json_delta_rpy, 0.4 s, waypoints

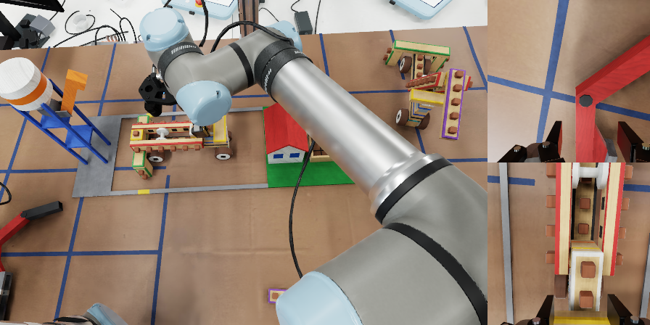R 601 112 149, 2 -6 -100, 100 8 1, 50. L 328 668 80, -23 3 -97, 21 -97 -8, 54. Camera 192 -19 828, 41 5 -91, 0 -100 -5

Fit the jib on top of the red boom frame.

{"right": {"position": {"x": -77.0, "y": -37.2, "z": 8.0}, "rotation": {"roll": -1.4, "pitch": -4.5, "yaw": 30.5}, "grip": 0.58}, "left": {"position": {"x": 0.0, "y": 0.1, "z": 0.1}}}
